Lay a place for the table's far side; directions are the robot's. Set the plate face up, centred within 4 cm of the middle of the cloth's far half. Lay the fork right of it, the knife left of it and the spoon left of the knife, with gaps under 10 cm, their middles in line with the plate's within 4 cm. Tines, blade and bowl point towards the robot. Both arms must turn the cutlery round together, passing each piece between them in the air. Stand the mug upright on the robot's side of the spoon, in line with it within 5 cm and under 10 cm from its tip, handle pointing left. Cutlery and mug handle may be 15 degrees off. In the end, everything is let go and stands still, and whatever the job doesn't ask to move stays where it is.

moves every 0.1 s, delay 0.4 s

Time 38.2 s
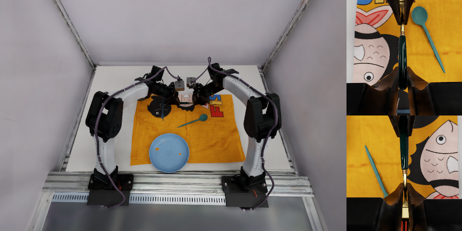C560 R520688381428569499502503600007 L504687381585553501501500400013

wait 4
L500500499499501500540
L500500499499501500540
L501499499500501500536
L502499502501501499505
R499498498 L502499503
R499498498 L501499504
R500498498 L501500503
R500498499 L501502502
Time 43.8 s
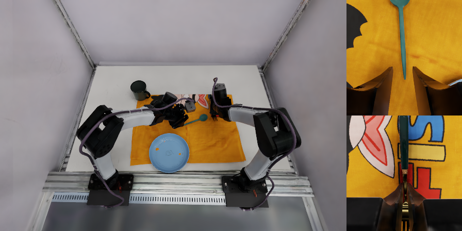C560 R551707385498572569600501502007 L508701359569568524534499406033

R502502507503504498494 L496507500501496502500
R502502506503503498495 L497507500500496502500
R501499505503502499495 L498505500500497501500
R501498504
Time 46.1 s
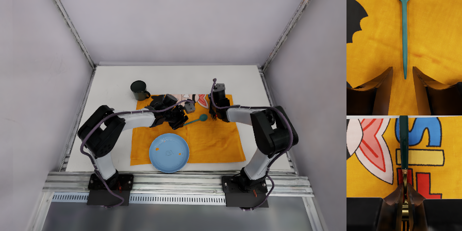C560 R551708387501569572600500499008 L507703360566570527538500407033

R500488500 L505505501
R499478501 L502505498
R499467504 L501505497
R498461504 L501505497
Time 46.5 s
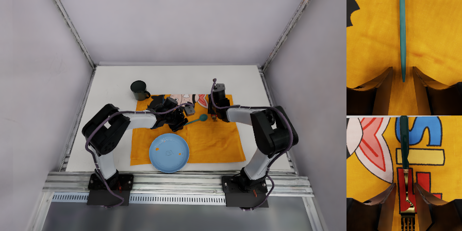C560 R551708386501570572600500499030 L507709359567570527537500407033

R497456507505499501500 L501505497
R494456506505494502500 L501505497
R493457504505489501500 L499505497
R491458502505484501500 L498505497
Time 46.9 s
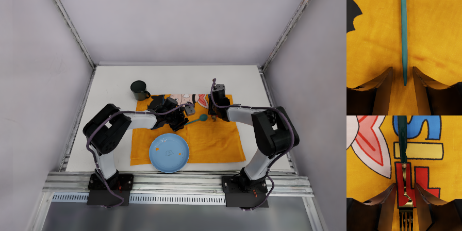C560 R551707385502573569600499499030 L508709360567569527537500407033

R489456502506480501500 L497505498
R488456502507477501500 L497505497499500502467
R487456501508475501500 L497505498499500502467
R485457500508474502524 L496505499499499502480
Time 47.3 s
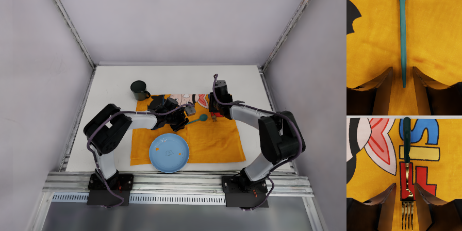C560 R550699384497572570600500504030 L509709360568568527537500407033

R483457498508473502524 L494505501500499502494
R482457498508473502517 L495505501500499502494
R480457497508473502500 L495504501500499502494
R479459496508473503500 L495490500
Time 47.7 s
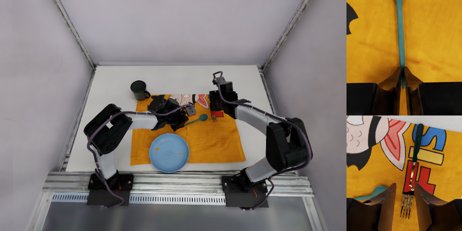C560 R548692383483570569597501523034 L510709359568568527537500407006

R479460495508473503500 L495475500
R478462493508473504500 L495469500
R477462492507473504500 L496463500
R475463492507472504500 L497453504501501499494
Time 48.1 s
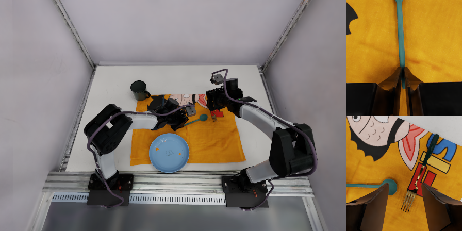C560 R543684381464568564588502547054 L510709359568568527537500407006

R474464491508472504500 L499443509503503497494
R473468491507472505500 L494438516505510495494
R472474489506472505500 L489435521506517493494
R470478489505472505500 L481442524506521492494
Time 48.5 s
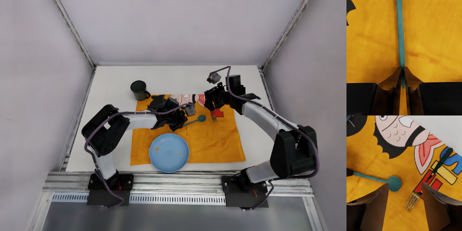C560 R538679378450566556577504564054 L507708357564573524538498407006

R468482489504472505500 L478451521505524493494
R468487488503472504500 L483459513504524493494
R466488486503472505500 L489465508504523493494
R465490485503471505500 L494472504503519493494
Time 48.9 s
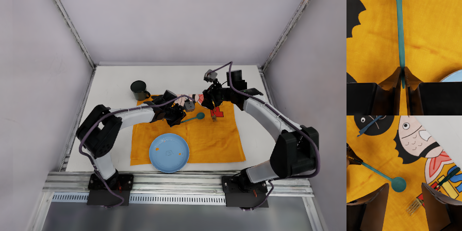C560 R531672376434561544557503582054 L502698362564574519531497405006

R466492485503471506500 L496479502502516494494
R467497485503470507500 L499480501502513494494
R467503485503468507500 L502478504503510493494
R470512486502474507500 L504476505503509492494
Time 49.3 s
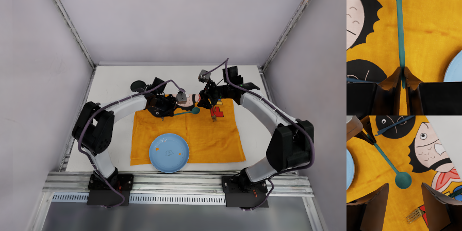C560 R523671374424559528537503593054 L494692366567573509516498401006

R472516487502480506500 L504476506503507492494
R479512488502487505500 L505476507504506492494
R483510491502491505500 L505476506504506493494
R487512494502494505500 L505476507504505493494
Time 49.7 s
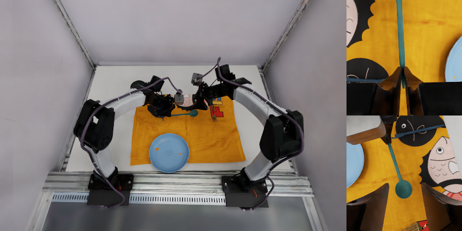C560 R516674372419557511516504599054 L492693365567574503508497400006

R489513496501495504500 L505476507503505492494
R490512496501496504500 L504477508503505492494
R489509496501496504500 L504477508503505492494
R491505496501496504500 L505477507503505493494
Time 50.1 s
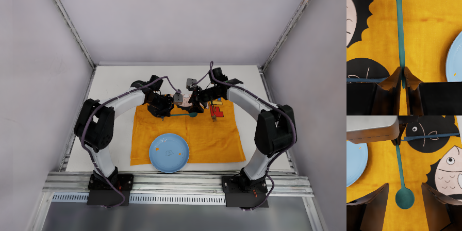C560 R512679370417556503506503600054 L491693366567574501505497400006

R491505496501496504500 L506476506503504493494
R491506496500497504500 L507476506503504492494
R492505495500497504500 L507477506503503492494
R491506495499497503500 L507477506504503492494
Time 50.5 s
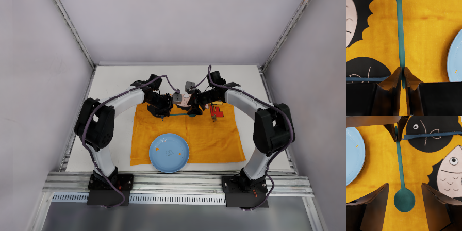C560 R511684370417555503505502600054 L490693366567574499503496400006

R491506495499497503500 L507477506504503492494
R492505495499497503500 L507479505503502493494
R493503495499497503500 L505483503503502495494
R494501495498497503500 L503488501502501497494
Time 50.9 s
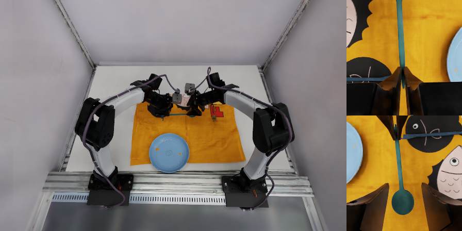C560 R510685370416555503504501600054 L490692366568573499502496400006

R494499495499497503500 L501492499
R494499495499497503500 L500493500
R494498495499497503500 L500494500
R494498495499497503500 L500495501
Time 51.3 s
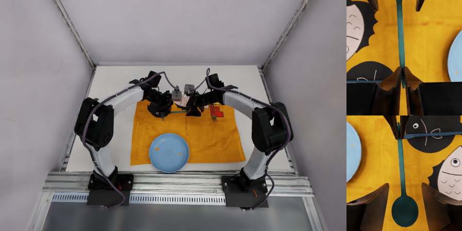C560 R510687370416555503504501600054 L492689368572570498500498400006

R495499496499498502500 L500497501
R497499497
hold
hold
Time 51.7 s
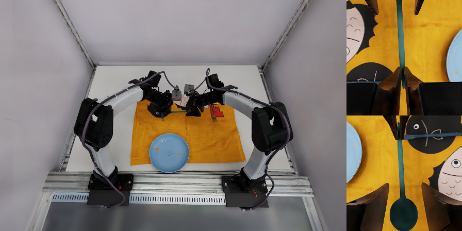C560 R509687370416554502503502600054 L492688368572569499500498400006

hold
hold
R501501500500500500460
R501501500500500500460
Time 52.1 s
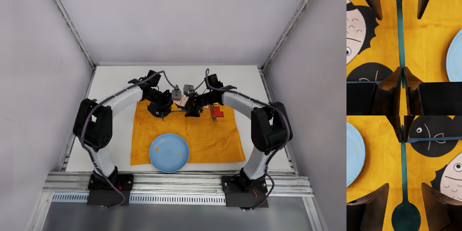C560 R508686369415553500501502600054 L492687368572569499500499400006

R500500500500500500460
R500500500500500500484
R500500500500500500492
R501500501500500500494
